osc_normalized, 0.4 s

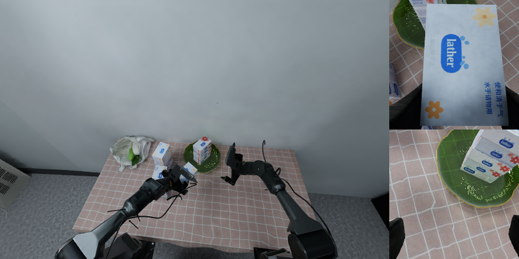R 350 -111 212, 37 48 -80, 92 -30 25, 99. L 275 109 217, 53 -35 -78, -61 -79 -6, 60. Camera -43 29 962, 65 4 -76, 7 -100 1

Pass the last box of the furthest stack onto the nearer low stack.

[-0.034, -0.088, 0.033, 0.000, -0.007, -0.120, -1.00, -0.166, 0.169, 0.099, -0.054, 0.059, 0.421, 0.62]
